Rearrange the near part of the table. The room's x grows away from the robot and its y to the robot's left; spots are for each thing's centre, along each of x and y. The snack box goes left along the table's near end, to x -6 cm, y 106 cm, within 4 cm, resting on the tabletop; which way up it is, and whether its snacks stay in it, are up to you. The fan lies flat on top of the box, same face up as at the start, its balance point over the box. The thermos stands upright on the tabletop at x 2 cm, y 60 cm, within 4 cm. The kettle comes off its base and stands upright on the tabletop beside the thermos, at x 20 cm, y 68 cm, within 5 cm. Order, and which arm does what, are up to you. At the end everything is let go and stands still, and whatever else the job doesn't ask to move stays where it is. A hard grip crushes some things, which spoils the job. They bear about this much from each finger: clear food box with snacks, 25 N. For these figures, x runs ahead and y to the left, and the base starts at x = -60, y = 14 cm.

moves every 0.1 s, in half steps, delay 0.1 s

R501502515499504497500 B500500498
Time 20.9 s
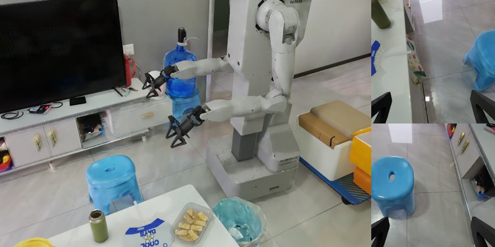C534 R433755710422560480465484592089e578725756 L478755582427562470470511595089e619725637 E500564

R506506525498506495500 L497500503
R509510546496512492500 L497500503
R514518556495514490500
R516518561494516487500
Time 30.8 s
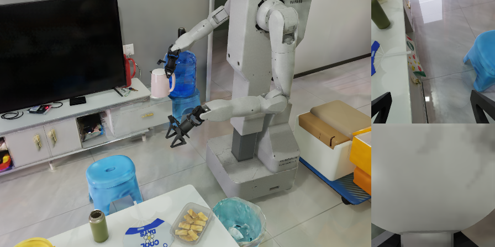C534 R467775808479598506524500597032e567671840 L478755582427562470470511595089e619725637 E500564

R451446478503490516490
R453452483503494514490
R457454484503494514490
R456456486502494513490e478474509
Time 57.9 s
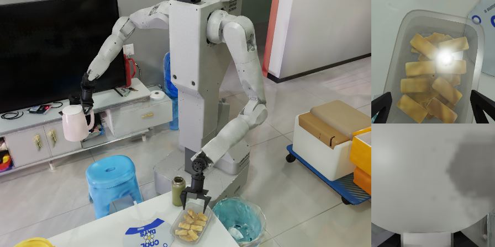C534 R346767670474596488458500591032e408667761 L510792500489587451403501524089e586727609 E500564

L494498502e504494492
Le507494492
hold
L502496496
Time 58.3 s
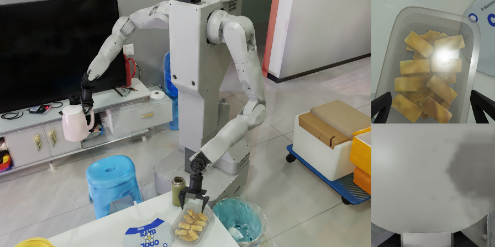C534 R346767670474596488458500591032e408667761 L508792501488587452403500525089e585727608 E500564

L499496498
L497496500
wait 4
L500508493
L499522486
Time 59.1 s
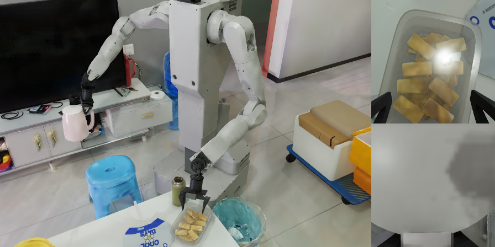C534 R346767670474596488458500591032e408667761 L509793500488587452403501524089e584727607 E500564

L497532482
L498532481
L498530484
L499528488e499492476
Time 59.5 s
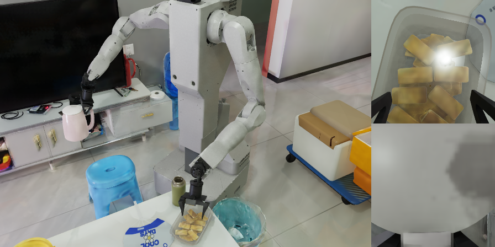C534 R346767670474596488458500591032e408667761 L508800497488587452403500524089e583727604 E500564

L500526493e503492478
L502526493
L502516493
L504516499
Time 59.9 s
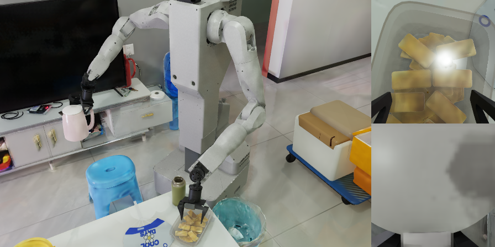C534 R346767670474596488458500591032e408667761 L507803494488586450403500524089e582726600 E500564

L510510490
L521512479
L533512465
L547510459
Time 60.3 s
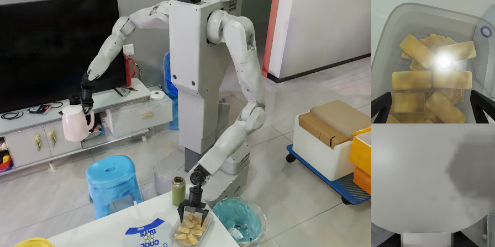C534 R346767670474596488458500591032e408667761 L508803489487585449403499525089e582725597 E500564

L550512460
L553512460
L551510461
L550510460
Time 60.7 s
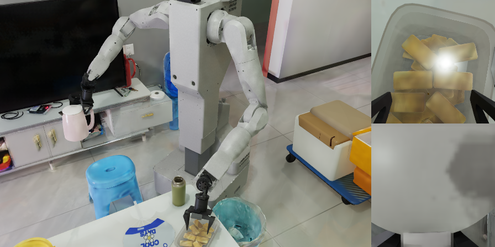C534 R346767670474596488458500591032e408667761 L516803479487585449403500525089e584723590 E500564

L550512460
L549510458
L549514458
L549514458
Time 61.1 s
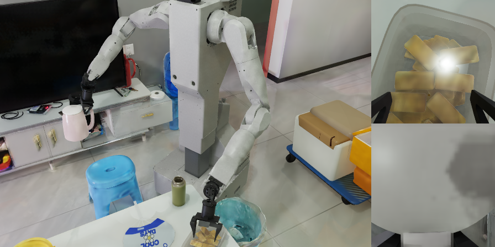C534 R346767670474596488458500591032e408667761 L523803469486585449403499524089e585720584 E500564

L549514458
L548516461
L548516461
L548518461
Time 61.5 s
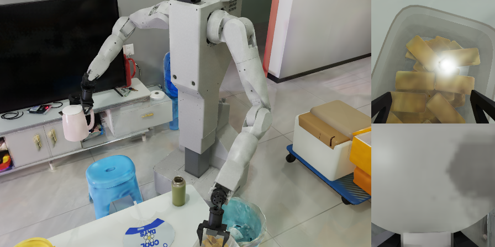C534 R346767670474596488458500591032e408667761 L530803459486585449403499525089e584716576 E500564

L549520463
L551520464505498496500
L549520465505498496500
L547520467505498496500
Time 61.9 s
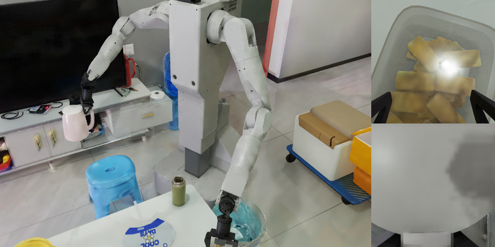C534 R346767670474596488458500591032e408667761 L537803448487585448403499524089e581712568 E500564

L549522468506498498500
L548522471506498498500
L537522489506498495500
L533522497506500495500
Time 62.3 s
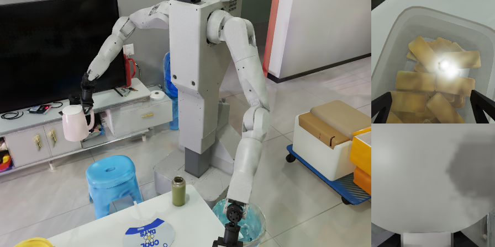C534 R346767670474596488458500591032e408667761 L544802439487584448403499523089e577708561 E500564

L529524498506500498500
L529520495506500498500
L530520503506498495500
L525522506506500495500
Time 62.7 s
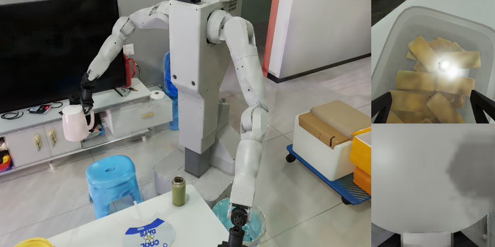C534 R346767670474596488458500591032e408667761 L546803435486585448403499524089e574705556 E500564

L522522509506500498500
L520520510506500498500
L520520513505498496500
L520520510505498496500
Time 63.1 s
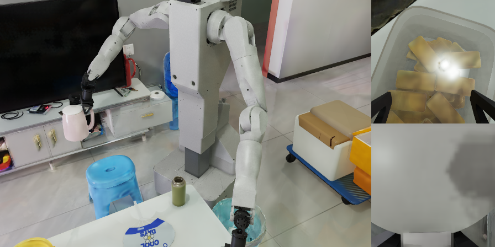C534 R346767670474596488458500591032e408667761 L549802432486584448403499523089e572703553 E500564

L518522511505500496500
L514522515508500497500
L507522520508500497500
L505520524506500498500
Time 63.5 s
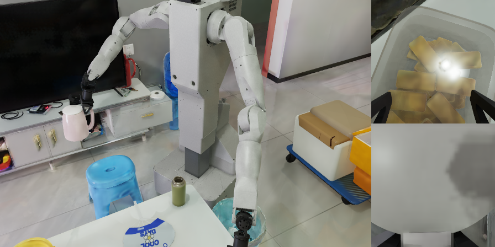C534 R346767670474596488458500591032e408667761 L550803430487585448403499523089e570701552 E500564

L505522524
L500500500500500500500
hold
L499504506
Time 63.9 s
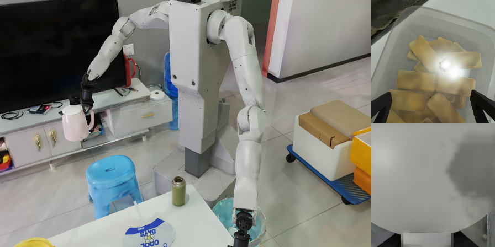C534 R346767670474596488458500591032e408667761 L551802430487584448403500523089e569701551 E500564

L498504507
L498504507
L498504507
L498504507
L498504507
L498504507
L496504505
L499502506
L498502504
L498502504
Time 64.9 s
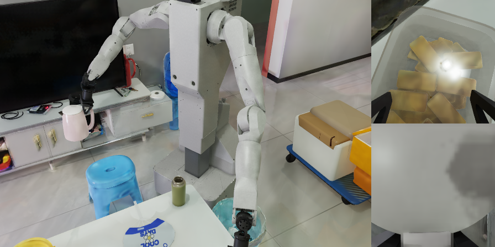C534 R346767670474596488458500591032e408667761 L551803430488584448403500523089e569701551 E500564

hold
hold
hold
L498482504
L500466503
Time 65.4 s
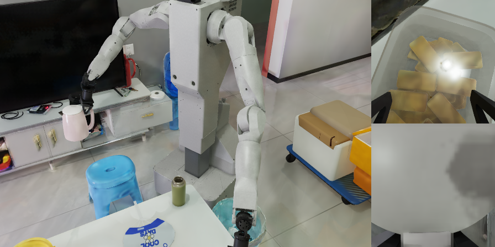C534 R346767670474596488458500591032e408667761 L550802431488585449403500523089e572702553 E500564

L500444503
L506422495
L485428504497500500500
L465452524500500497500
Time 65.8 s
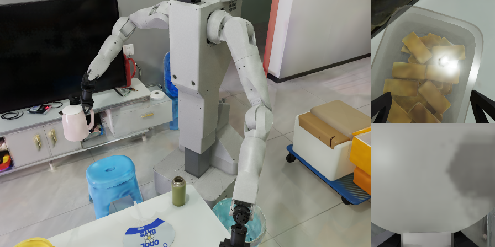C534 R346767670474596488458500591032e408667761 L549794435488586451403500523089e580705558 E500564

L456472528502500499500
L440484533504502502493
L443492538506500501493
L449488531503500500495
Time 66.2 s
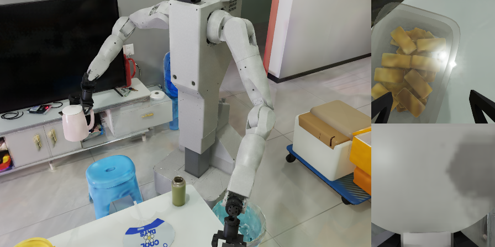C534 R346767670474596488458499591032e408667761 L539792443490589455403501524082e582708563 E500564

L443486531503500500500
L444486532504498499500
L447486530
L441488532501500502492e494504509
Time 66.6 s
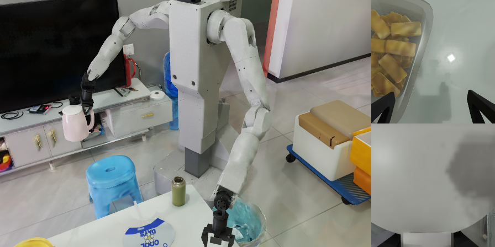C534 R346767670474596488458499591032e408667761 L528792451490590458403500524082e580712567 E500564

L445490537504500499492e495502506
L451486527
L454478519502498499500
L446482528504498499500
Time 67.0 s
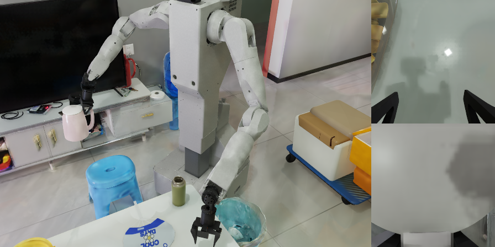C534 R346767670474596488458499591032e408667761 L519792459492592462403501524073e577714570 E500564

L443486533e488502504
L439490536504500502492e491500502
L444488532503500500493
L459480516502498499500
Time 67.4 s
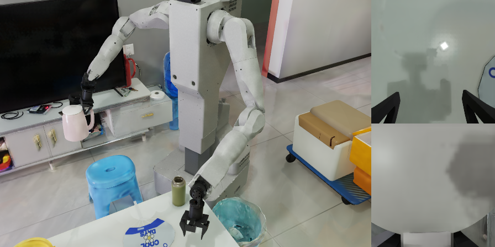C534 R346767670474596488458499591032e408667761 L508794469493594467403501524066e573716572 E500564

L448482524503498500500
L438486534506498501500e478500501
L439486531e484496495
L442482526501500502492
